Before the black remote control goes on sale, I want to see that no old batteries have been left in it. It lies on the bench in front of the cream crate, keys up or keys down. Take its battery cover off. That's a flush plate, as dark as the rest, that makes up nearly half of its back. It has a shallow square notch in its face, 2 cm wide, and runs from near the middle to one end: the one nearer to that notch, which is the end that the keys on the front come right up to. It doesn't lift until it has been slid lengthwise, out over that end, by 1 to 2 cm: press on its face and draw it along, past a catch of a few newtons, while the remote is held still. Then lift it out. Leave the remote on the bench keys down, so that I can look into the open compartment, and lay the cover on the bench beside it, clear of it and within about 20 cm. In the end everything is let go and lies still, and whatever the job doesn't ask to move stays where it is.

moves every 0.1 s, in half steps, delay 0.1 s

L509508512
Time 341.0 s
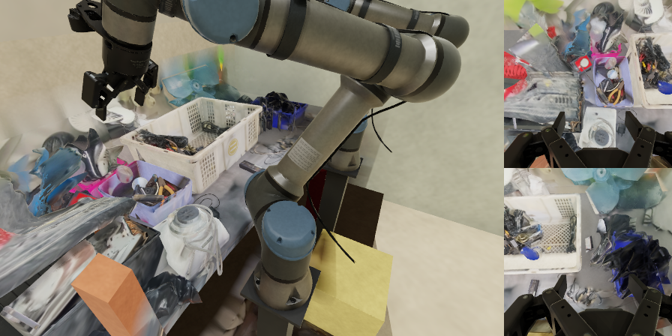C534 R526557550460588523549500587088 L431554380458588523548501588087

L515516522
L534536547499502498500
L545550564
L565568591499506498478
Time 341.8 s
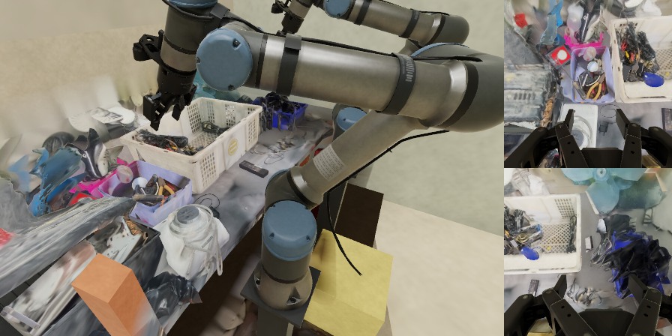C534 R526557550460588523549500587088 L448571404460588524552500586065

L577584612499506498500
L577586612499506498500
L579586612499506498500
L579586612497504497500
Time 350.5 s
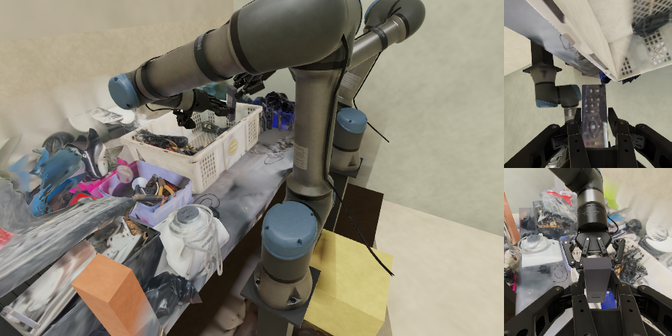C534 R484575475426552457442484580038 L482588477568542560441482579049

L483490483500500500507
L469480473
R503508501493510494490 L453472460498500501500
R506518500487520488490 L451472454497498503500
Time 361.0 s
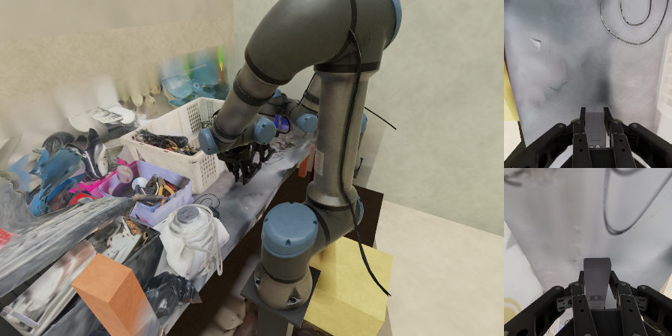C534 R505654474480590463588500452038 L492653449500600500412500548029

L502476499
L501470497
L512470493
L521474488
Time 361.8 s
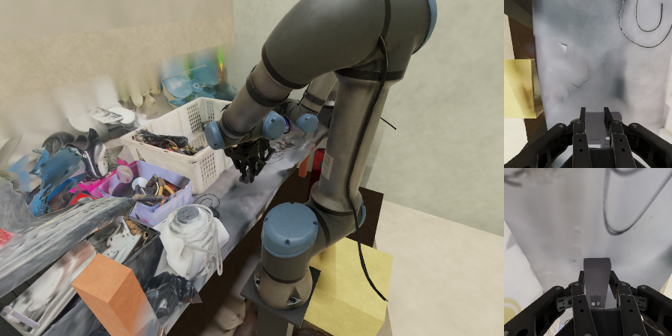C534 R505654474480591463588500452038 L500647444500600500412500548029

L540528481
L529532487
L512532493
L506530498
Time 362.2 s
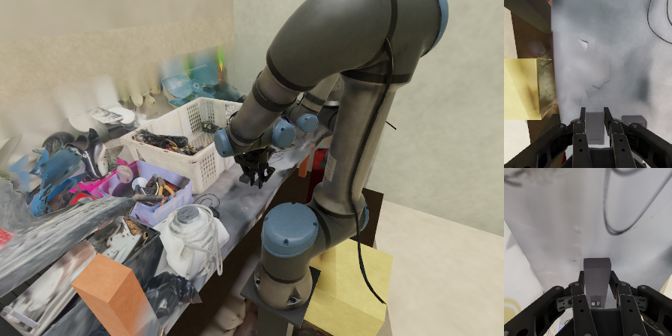C534 R505654474480591463588500452038 L507652440500600500412500548029

L500520500
L498514501
L500504500
hold
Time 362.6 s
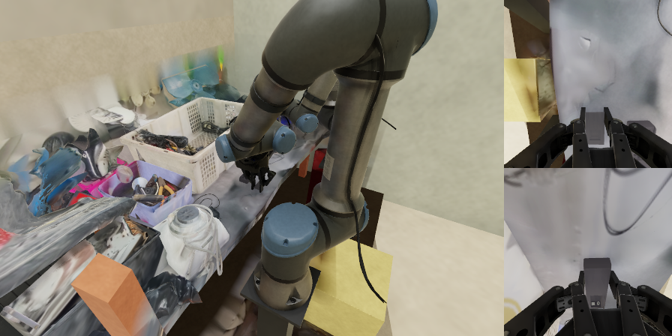C534 R505654474480591463588500452038 L508655440500600500412500548029

hold
hold
R500500500500500500521 L500500500500500500521
R500500500500500500521 L500500500500500500521
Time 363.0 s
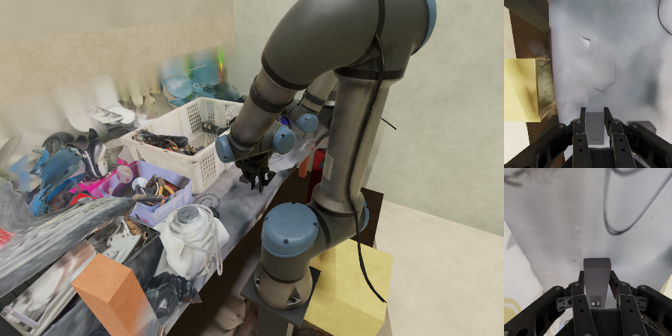C534 R505654474480591463588500452038 L508655440500600500412500548029

R500500500500500500521 L500500500500500500521
R500500500500500500514 L500500500500500500515
R501492504 L500492500
R502486506 L500486500
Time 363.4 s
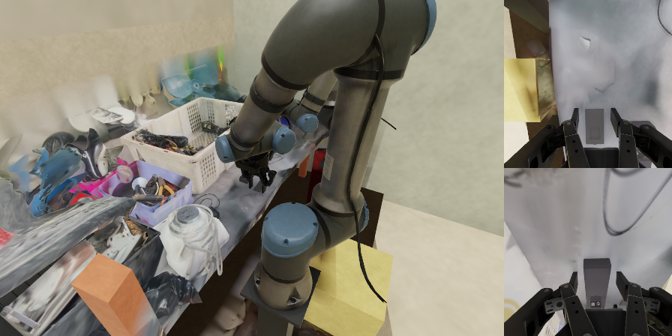C534 R505654474480591463588500452058 L508655440500600500412500548050

R505468509 L501466502
R505454509 L499452503
R510430509 L503428501
R512416509 L504414499
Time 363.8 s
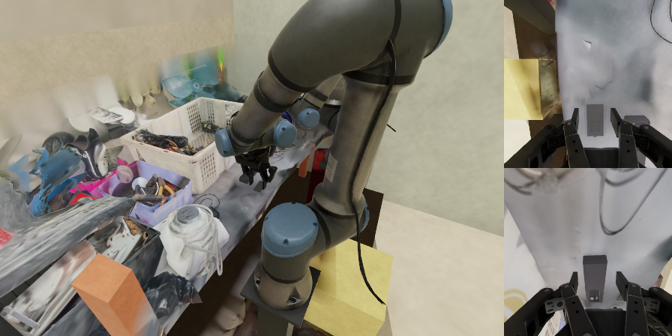C534 R507648476480591463588499452058 L508649440500600500412500548050

R515400505499500503530 L508398497502500499538
R514392503499500503530 L509392497500500500538
R513400500501500502529 L509400497500500500537
R510412498500500500516 L508412499501500502525
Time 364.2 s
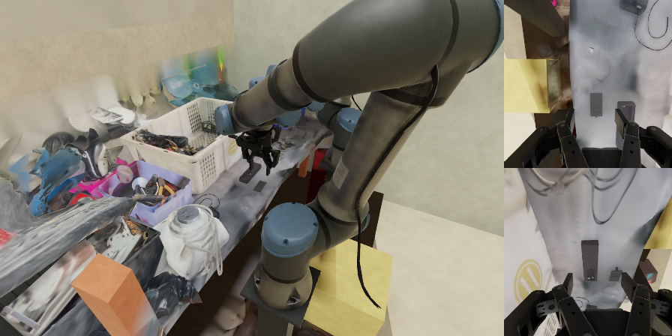C534 R509631477480591463588500452078 L510632439501600500412501548068

R508440497 L504438499503500501512
R504454499 L504454499
R502478499 L500478500
R499488498 L499488503
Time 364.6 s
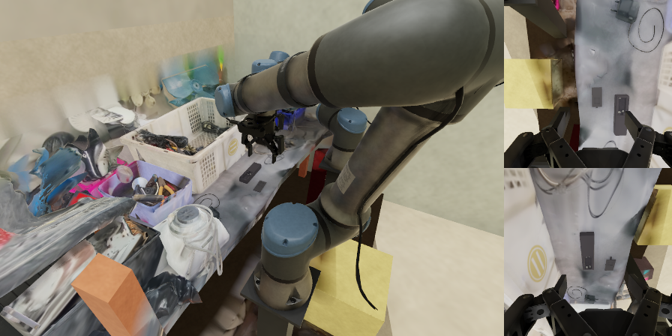C534 R511621477480591463588500452088 L511621438500600500412500548087

hold
hold
hold
hold
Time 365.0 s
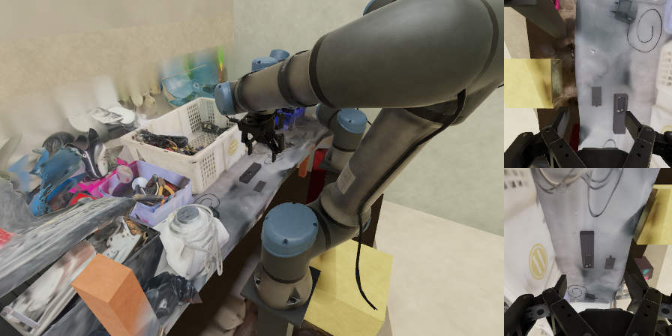C534 R511620477480591463588500452088 L511620438500600500412500548087

hold
hold
hold
hold
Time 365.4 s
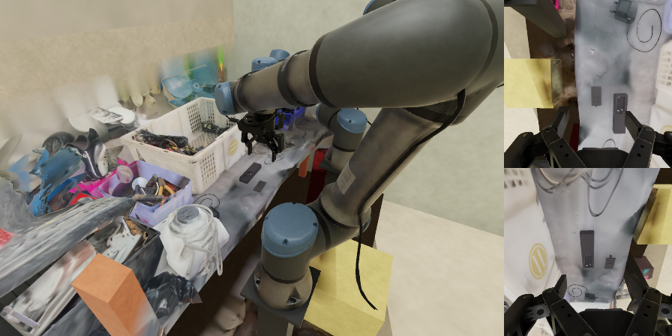C534 R511620477480591463588500452088 L511620439500600500412500548087

hold
hold
hold
hold
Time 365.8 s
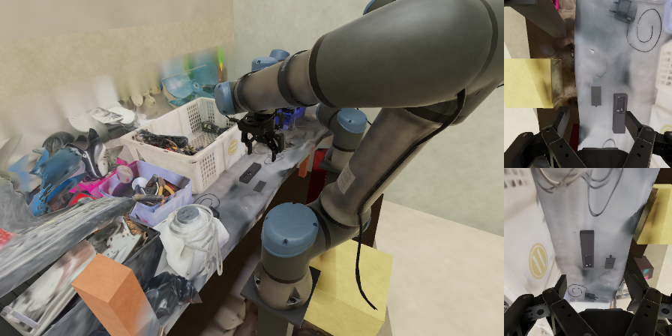C534 R511620477480591463588500452088 L511620439500600500412500548087

done
